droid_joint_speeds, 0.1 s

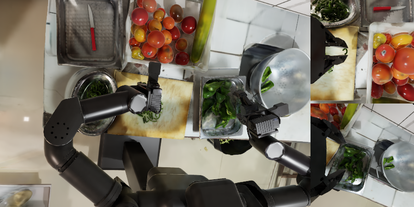R joints 69 -102 -66 -148 -164 -45 -84, 360 -290 336, 21 -13 -97, -89 -44 -13, 103. L joints 90 128 72 -121 150 12 68, 384 132 200, 17 -4 -99, 3 -100 4, 28. Camera 385 339 1195, -8 -26 -96, 14 -96 25

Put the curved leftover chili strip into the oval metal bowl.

[0.00, 0.00, 0.00, 0.00, 0.00, 0.00, 0.00, 0.00, -0.23, -1.00, -0.13, -0.25, -0.43, 0.87, -0.32, 0.76]
